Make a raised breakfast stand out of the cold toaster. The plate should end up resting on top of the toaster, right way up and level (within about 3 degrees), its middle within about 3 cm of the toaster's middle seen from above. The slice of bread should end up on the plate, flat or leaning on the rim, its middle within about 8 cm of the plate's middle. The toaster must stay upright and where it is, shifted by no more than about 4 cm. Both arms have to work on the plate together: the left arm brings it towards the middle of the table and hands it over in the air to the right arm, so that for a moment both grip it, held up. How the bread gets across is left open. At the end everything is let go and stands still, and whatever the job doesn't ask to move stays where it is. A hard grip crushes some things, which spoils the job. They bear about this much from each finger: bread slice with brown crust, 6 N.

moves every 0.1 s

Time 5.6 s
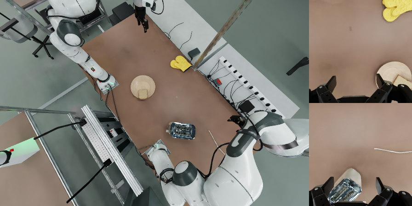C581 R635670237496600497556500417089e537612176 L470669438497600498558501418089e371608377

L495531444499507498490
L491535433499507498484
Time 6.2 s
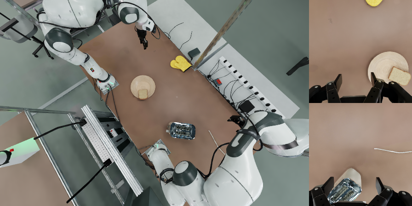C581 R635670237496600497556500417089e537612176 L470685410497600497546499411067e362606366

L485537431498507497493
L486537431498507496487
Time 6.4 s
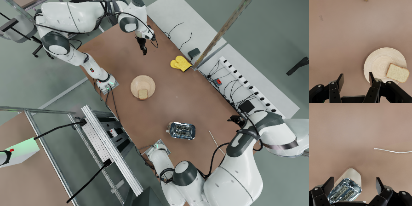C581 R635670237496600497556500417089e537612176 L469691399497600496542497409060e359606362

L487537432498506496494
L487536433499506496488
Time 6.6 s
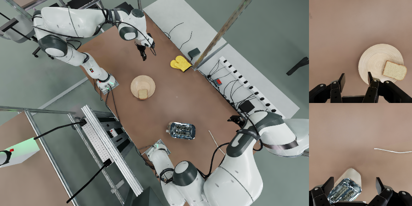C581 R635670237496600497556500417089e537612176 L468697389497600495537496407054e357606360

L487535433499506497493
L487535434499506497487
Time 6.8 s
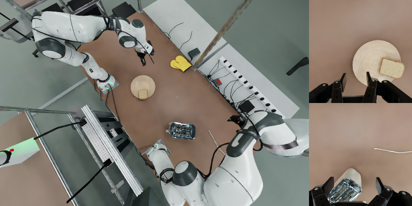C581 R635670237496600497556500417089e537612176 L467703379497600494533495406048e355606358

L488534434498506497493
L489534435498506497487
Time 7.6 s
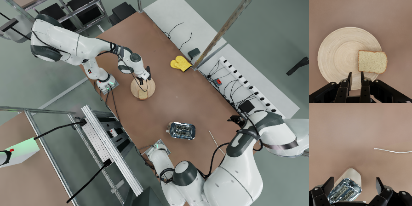C581 R635670237496600497556500417089e537612176 L462725339500600493515493401022e355607354

L496539433496506499493
L496540433496506499488
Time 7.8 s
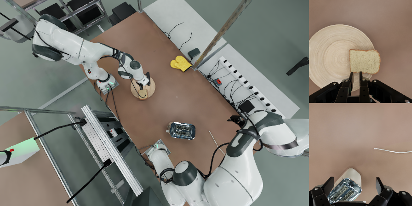C581 R635670237496600497556500417089e537612176 L462730329500600492511492401016e359607355

L496540433496506499493
L496539436497506499488
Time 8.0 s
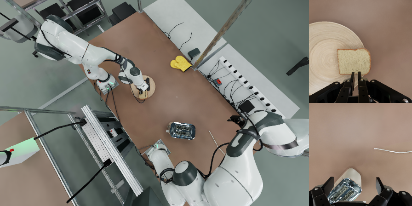C581 R635670237496600497556500417089e537612176 L461736318500599489508489401010e364607355

L497538440499507500493
L499533448499506500491
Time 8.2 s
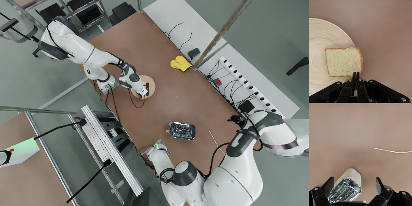C581 R635670237496600497556500417089e537612176 L459742310500599489504489401004e370608356

L502528453499505500500
L506517469498503500500
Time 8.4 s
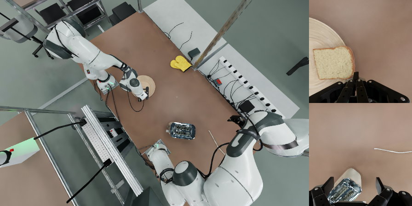C581 R635670237496600497556500417089e537612176 L458746303499599488501488401001e376610357

L507509482
L507502493
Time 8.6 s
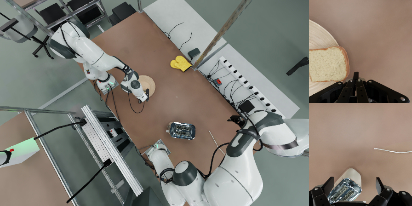C581 R635670237496600497556500417089e537612176 L458748300498599486500486401001e379611358

L507498499
L506497501
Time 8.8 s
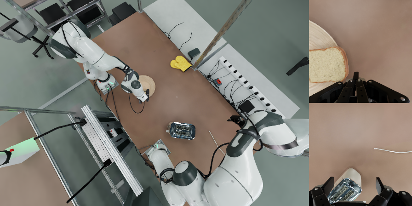C581 R635670237496600497556500417089e537612176 L458748299498599486500486401001e380611358

L506497501
L505498501
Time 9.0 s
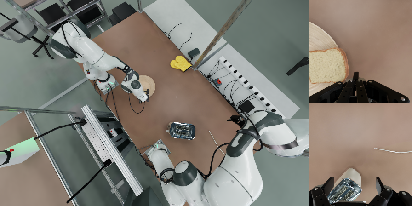C581 R635670237496600497556500417089e537612176 L459748300499599487500487401001e380611358

L503499501
hold
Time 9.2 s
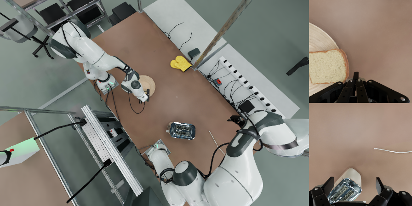C581 R635670237496600497556500417089e537612176 L460747300500599487500487401001e380611358

hold
hold
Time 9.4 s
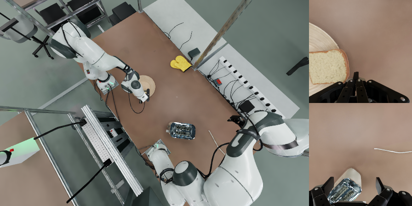C581 R635670237496600497556500417089e537612176 L460747300500599487500487401001e380611358

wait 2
L500509498497500500499
L502518496493500500500
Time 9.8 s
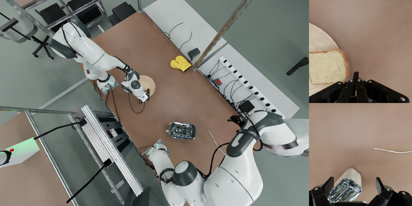C581 R635670237496600497556500417089e537612176 L461748299500599487501487401001e381611358

L502532495487499500500
L501544495482499501500
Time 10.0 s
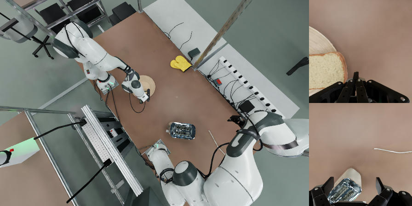C581 R635670237496600497556500417089e537612176 L462751298502598482501482402001e384612360

L498539505483499502499
L497530515487499502499
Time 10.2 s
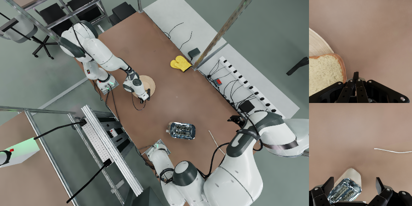C581 R635670237496600497556500417089e537612176 L462758299501597474501474403001e390615363

L497518522492499502499
L497509524495499501499
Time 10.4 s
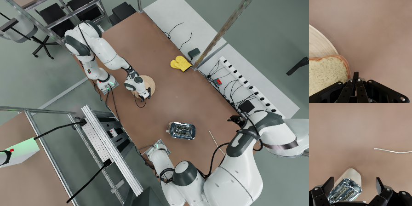C581 R635670237496600497556500417089e537612176 L462761303500596471502471404001e393616366

L495506524
L494507523
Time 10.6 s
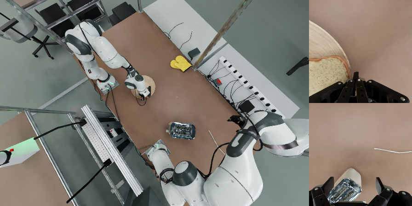C581 R635670237496600497556500417089e537612176 L463762307500596471502471404001e393617368

L493511523
L493513523
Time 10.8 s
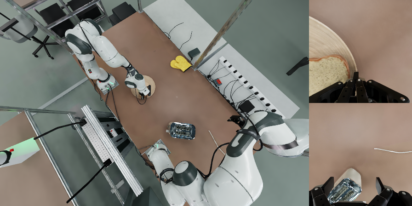C581 R635670237496600497556500417089e537612176 L462763310500596471502471404001e394617369

L493515523
L494515523
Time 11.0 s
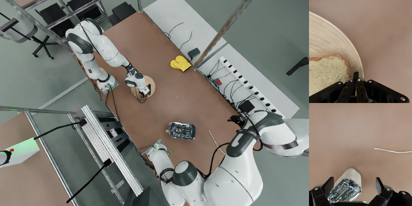C581 R635670237496600497556500417089e537612176 L462765313500596471502471404001e394617370

L494514523
L495512522
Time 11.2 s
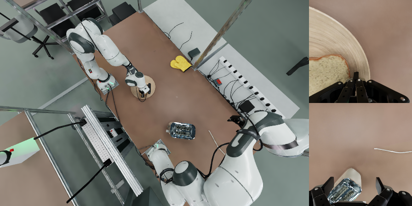C581 R635670237496600497556500417089e537612176 L462767316500595470502470405001e395618372

L495511522
L495510522
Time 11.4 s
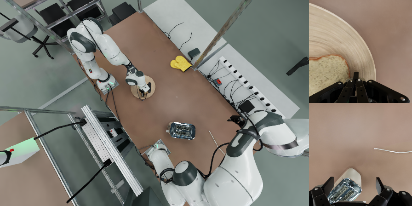C581 R635670237496600497556500417089e537612176 L462769319500595470503470405001e396618373

L495494516
L494479509
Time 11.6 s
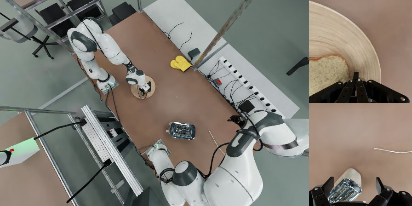C581 R635670237496600497556500417089e537612176 L463769321500595469503469405001e396618375

L492460510497500499499
L488445517496499499499
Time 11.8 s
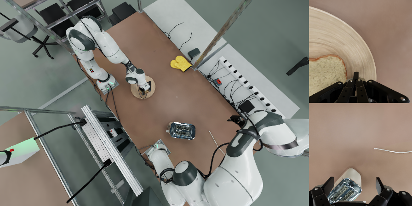C581 R635670237496600497556500417089e537612176 L463764320501594465503465406001e392617376

L484453535494498498514
L478469552494496498507
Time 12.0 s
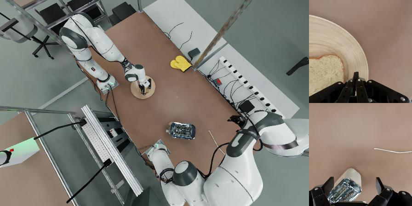C581 R635670237496600497556500417089e537612176 L464755322503591459504459409007e384613374

L474488562494495498507
L476498548496496499495
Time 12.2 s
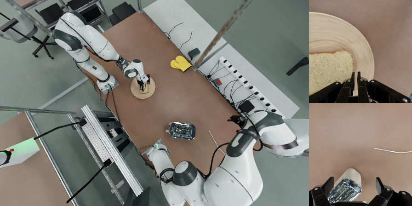C581 R635670237496600497556500417089e537612176 L461754332505590456506456410008e378610371

L480501543494495499504
L483499539491495498505
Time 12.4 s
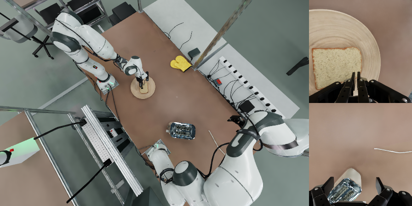C581 R635670237496600497556500417089e537612176 L459754338506588454508453412010e376609369

L483498542488494497505
L486498536490495497500
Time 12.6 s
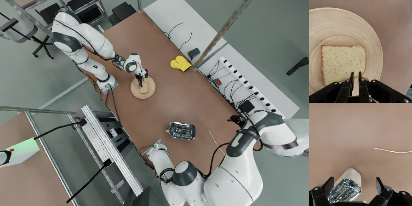C581 R635670237496600497556500417089e537612176 L457754344508585449510448415013e375609369

L487498538490495497506
L487497537489494497506
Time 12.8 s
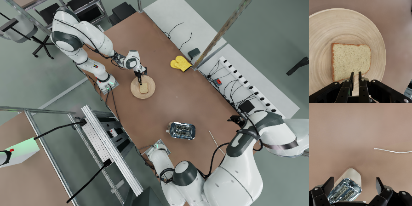C581 R635670237496600497556500417089e537612176 L455754350509583445512445418016e374609371

L486496541487493496506
L489496532488494496500
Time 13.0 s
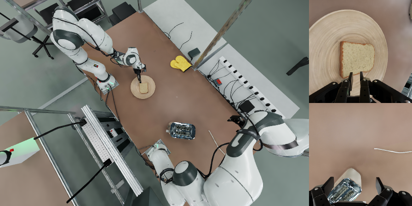C581 R635670237496600497556500417089e537612176 L454754357511580442514441421019e374609373

L490496532487494495506
L491497531486494495506
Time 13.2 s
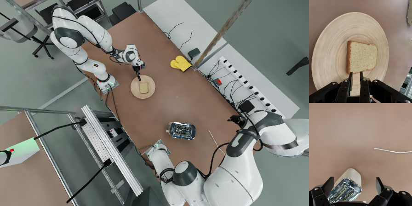C581 R635670237496600497556500417089e537612176 L452754363514578439516437424022e373609376

L490497535484494495506
L493498527486495495500
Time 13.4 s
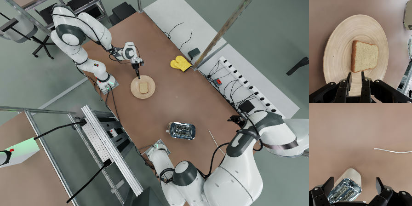C581 R635670237496600497556500417089e537612176 L450754368517574435518433428025e373609380

L494498530485495495505
L496497530484496495505
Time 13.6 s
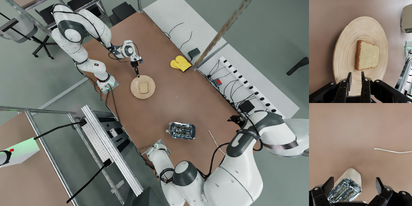C581 R635670237496600497556500417089e537612176 L448754373520570432520429433027e373611386

L496497532484496494505
L498496530485496494500
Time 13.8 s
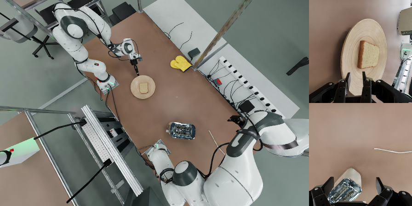C581 R635670237496600497556500417089e537612176 L447754379522566428522425438030e372612392

L500502523487497494500
L502506514489499494500
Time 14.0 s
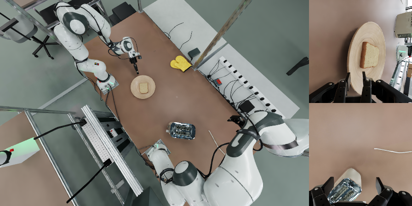C581 R635670237496600497556500417089e537612176 L446756383525562426522422442030e371614398

L503508508491500494500
L504506504492501494500
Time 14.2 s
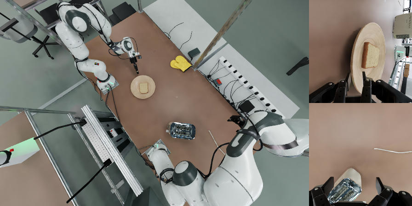C581 R635670237496600497556500417089e537612176 L445758385525560424522420445030e371617404

L504505504493501494500
L503503504494501495500
